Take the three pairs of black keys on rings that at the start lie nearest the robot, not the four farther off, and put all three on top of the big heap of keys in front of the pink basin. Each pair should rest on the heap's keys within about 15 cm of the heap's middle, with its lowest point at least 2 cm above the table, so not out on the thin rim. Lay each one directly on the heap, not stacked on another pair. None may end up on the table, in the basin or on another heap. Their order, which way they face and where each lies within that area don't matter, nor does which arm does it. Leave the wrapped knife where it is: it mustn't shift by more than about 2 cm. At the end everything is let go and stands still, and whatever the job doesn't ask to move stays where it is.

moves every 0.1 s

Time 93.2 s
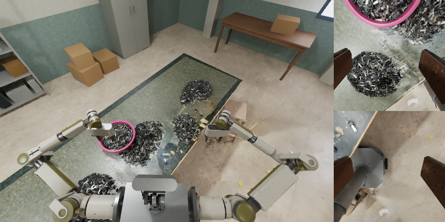C551 R585745382501600501600499498084 L398742381498600501600502497084

R496506506500499500500
R485525524500496500500
R470551542500492499500
R455578549499489499500
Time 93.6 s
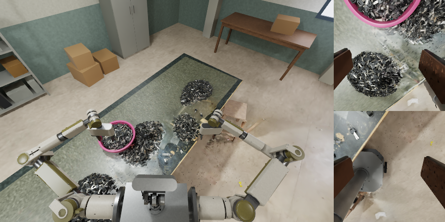C551 R577760395501600502600498506084 L398742381498600501600502497084

R442599545498486499500
R432615532498483499500
R428617515498483500500
R431607498498484501500
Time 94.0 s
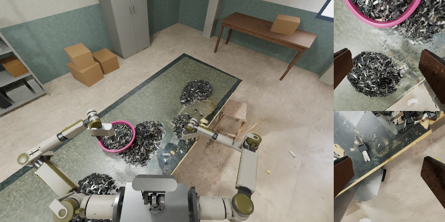C551 R549805409502600501596498529084 L398742381498600501600502497084

R443584488499487502500
R464551487499492501500
R484520493499496500500
R496505499
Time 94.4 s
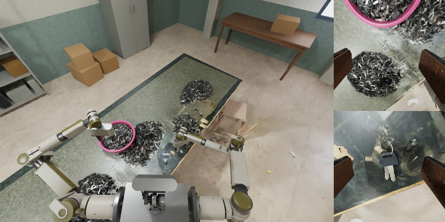C551 R536824405501600499592500539084 L398742381498600501600502497084

hold
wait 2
R500507501
R499521501
R499524500
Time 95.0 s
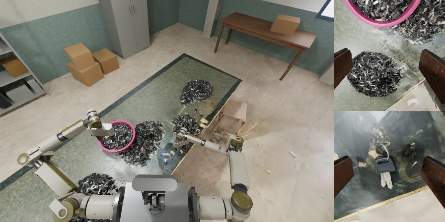C551 R537829406501600500592499539084 L398742381498600501600502497084

R499513499
R500503499
hold
hold
hold
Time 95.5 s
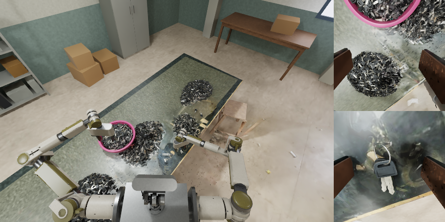C551 R536831406501600500592499539084 L398742381498600501600502497084

R499500500500499501460
R499500500500499501460
R501500501500500500460
R500500500500500500464
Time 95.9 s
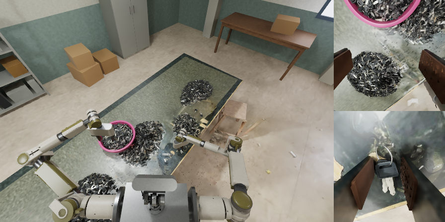C551 R536831406500600500592500540030 L398742381498600501600502497084

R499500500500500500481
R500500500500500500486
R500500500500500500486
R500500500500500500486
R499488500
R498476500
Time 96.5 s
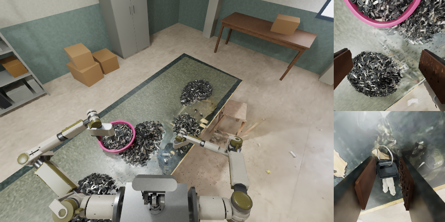C551 R535828405500600499592500540027 L398742381498600501600502497084

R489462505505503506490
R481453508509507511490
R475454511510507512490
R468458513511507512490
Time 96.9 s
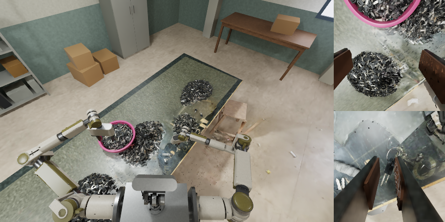C551 R525810409485598513594510532016 L398742381498600501600502497084

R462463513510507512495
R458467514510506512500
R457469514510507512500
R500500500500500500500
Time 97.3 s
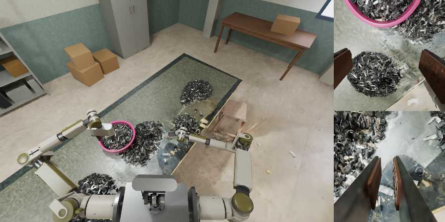C551 R511798414473592527594521526014 L398742381498600501600502497084

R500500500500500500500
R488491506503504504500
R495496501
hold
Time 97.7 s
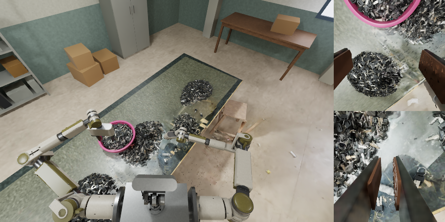C551 R509796415471591529594522524014 L398742381498600501600502497084

hold
hold
R500500499500500500531
R500500500500500500531
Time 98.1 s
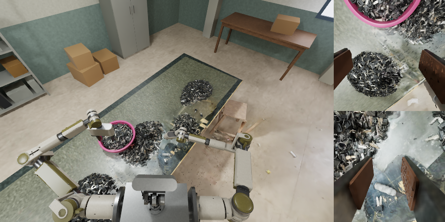C551 R509796415471591529594522524039 L398742381498600501600502497084

R500500500500500500511
hold
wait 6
R504507502498502499500
R514525503492508495500
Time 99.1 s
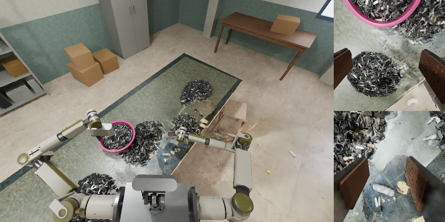C551 R512799416475593527596520520044 L398742381498600501600502497084

R524544500486515490500
R528552494483518488500
R528550487482517488500
R523541484484514489500
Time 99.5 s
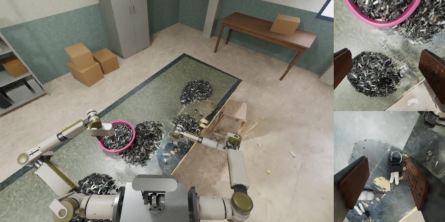C551 R525819413496600506600504492044 L398742381498600501600502497084

R512525487490509493500
R502509494496503498500
R500502499
hold
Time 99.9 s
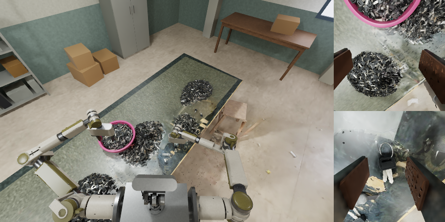C551 R526824410500600500599500486044 L398742381498600501600502497084

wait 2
R499507499
R499522498500501500500
R499525497
R499513497
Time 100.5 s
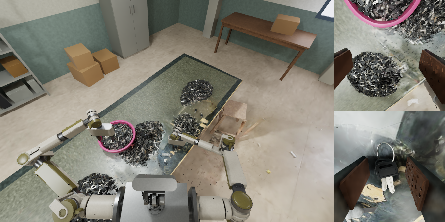C551 R526831409500600500599500485044 L398742381498600501600502497084

R500503499
hold
hold
hold
R500500500500500500468
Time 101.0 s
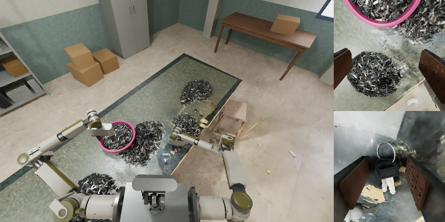C551 R526831409500600500599500485037 L398742381498600501600502497084

R500500500500500500468
R499500500500500500485
R500500500500500500485
R500500500500500500485
R499488500
R498476501
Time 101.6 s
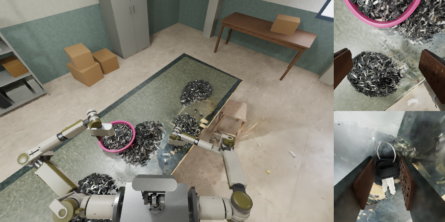C551 R525828409500600499599500486029 L398742381498600501600502497084

R490462506507499504490
R481452508512497508490
R474453510513496509490
R468458513513497509490
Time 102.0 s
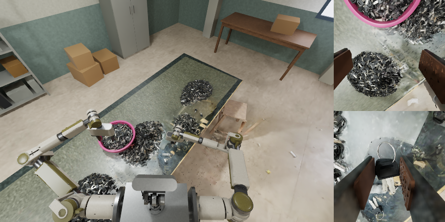C551 R516810412489598516599513490029 L398742381498600501600502497084

R462463513513496509490
R458467514513496509490
R456469513513497509490
R455469513513496509490
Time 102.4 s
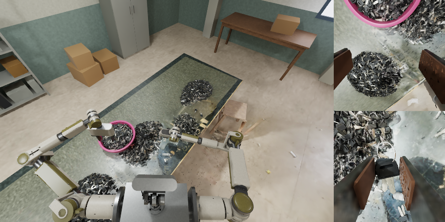C551 R498795419474590534596528500029 L398742381498600501600502497084

R475483506507497504490
R495496500
hold
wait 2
R495502504501500501490
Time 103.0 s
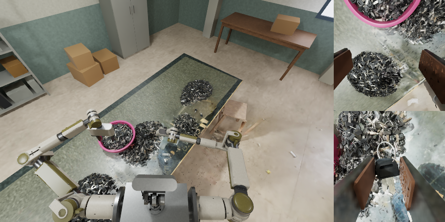C551 R493792421471588538595530503029 L398742381498600501600502497084

R480507512503500503490
R462514521505500504490
R447521523506499506490
R439524521507498506490
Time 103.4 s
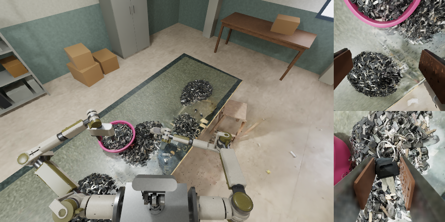C551 R476798431465582545593537506029 L398742381498600501600502497084

R437526516508497505490
R438524509508497505490
R446521502507497504490
R458516497505497503490
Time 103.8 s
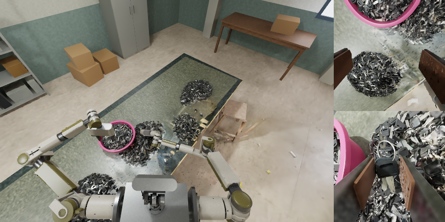C551 R452807436457573553590542515029 L398742381498600501600502497084

R474510496502498502490
R490504498
R498501499
hold
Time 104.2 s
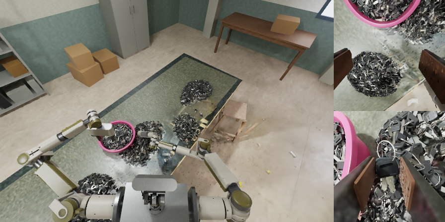C551 R447809436456572553589543516029 L398742381498600501600502497084

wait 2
R500501500
R500502500
R500502499
R500502500
R500502500
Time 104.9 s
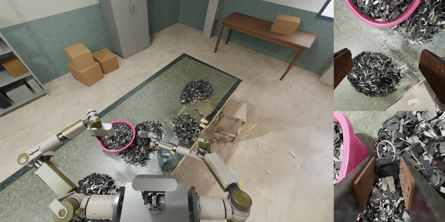C551 R448810436456572553589542516029 L398742381498600501600502497084

R500503500
R499503500
hold
R500501500
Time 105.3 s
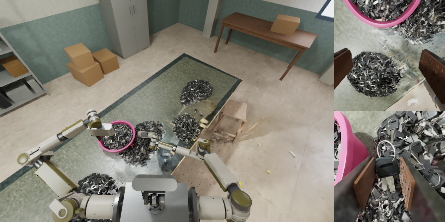C551 R447811436456572553589542516029 L398742381498600501600502497084

R500502500
R500503500
R500503499
R500503499
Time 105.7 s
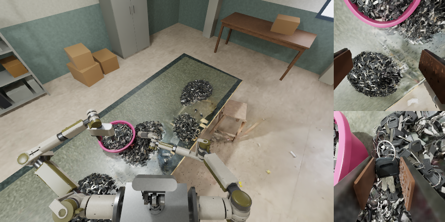C551 R447812436456572553589542516029 L398742381498600501600502497084

R500502500
R500502501
R500502500
R500502500
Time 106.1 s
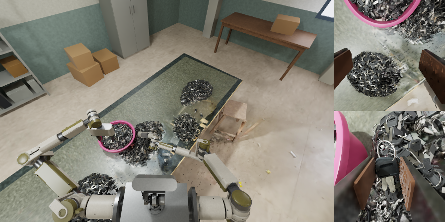C551 R447813436456572553589542516029 L398742381498600501600502497084

R500502500
R500503500
R500503500
R500500500
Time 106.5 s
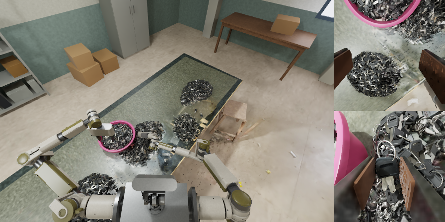C551 R447813436456572554589543517029 L398742381498600501600502497084

hold
R500500500
hold
R500500500500500500514
R500500500500500500510
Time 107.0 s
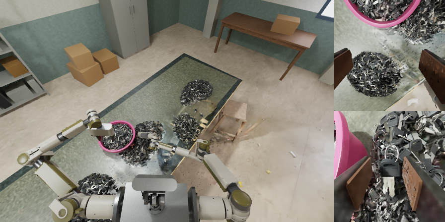C551 R447813436456572554589543517038 L398742381498600501600502497084

hold
hold
hold
hold
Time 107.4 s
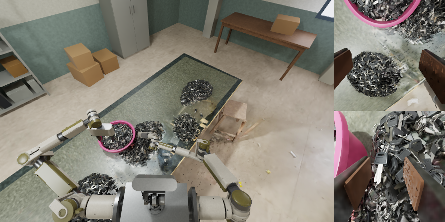C551 R447813436456572554589543517039 L398742381498600501600502497084

R504484496500500500506
R507468493500500500506
R514459485496498495500
R523457478491497490500
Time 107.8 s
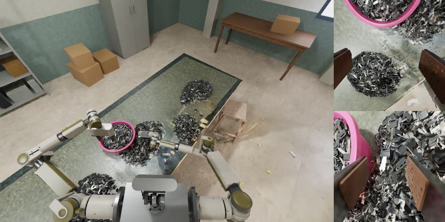C551 R452801429459578548591538515044 L398742381498600501600502497084

R513472490495498495500
R502489500
hold
hold
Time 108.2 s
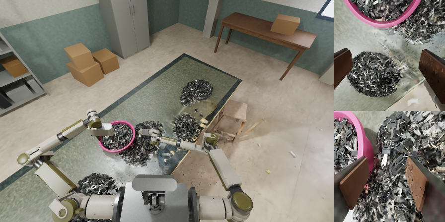C551 R454796428460580546592536516044 L398742381498600501600502497084

hold
R506506494498500498500
R522522478493500493500
R542539456487499488500
R559547437483497485500
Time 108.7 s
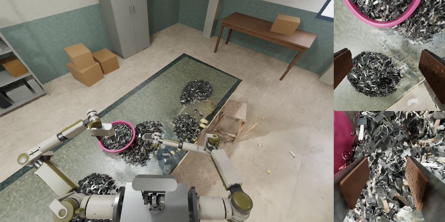C551 R467808413472590533596525513044 L398742381498600501600502497084

R571546425481496482500
R575539420481494481500
R571529424483493483500
R558518440487494487500
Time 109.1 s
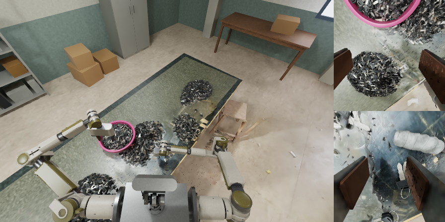C551 R494822383494599508599505516044 L398742381498600501600502497084

R535509464492496492500
R512503487497499497500
R502500498
hold
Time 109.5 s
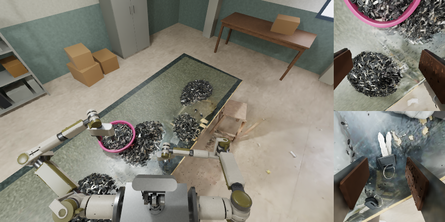C551 R503824374501600501598499520044 L398742381498600501600502497084

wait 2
R500508500
R500522499500498500500
R500524497499497500500
R500512496
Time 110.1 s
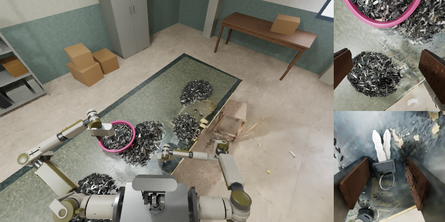C551 R504831373501600500598499522044 L398742381498600501600502497084

R500503498
hold
hold
hold
R500500500500500500468
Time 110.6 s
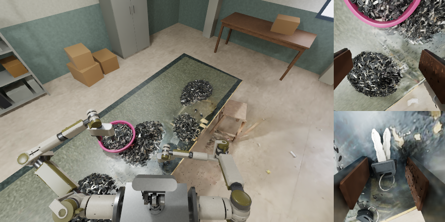C551 R504831373501600500598499522036 L398742381498600501600502497084

R500500500500500500468
R500500500500500500486
R500500500500500500486
R500500500500500500486
R500488501
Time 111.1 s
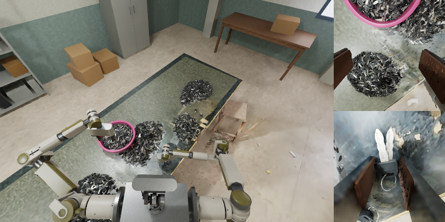C551 R504831373501600499598499522028 L398742381498600501600502497084

R498476501
R489462507504502505490
R482452511507505509490
R475453515508505510490
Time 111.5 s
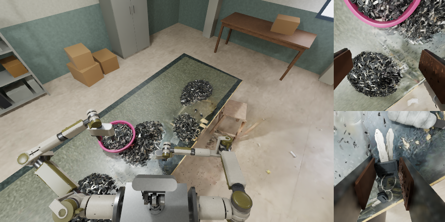C551 R499817375494600504598505519028 L398742381498600501600502497084

R469458520508505510490
R464463521507505510490
R460466522507506510490
R477481512504503505490
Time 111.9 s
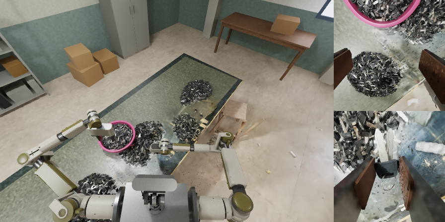C551 R484801383479596516598519511028 L398742381498600501600502497084

R495495503
hold
hold
R493502504501501501490
R476509514503503505490
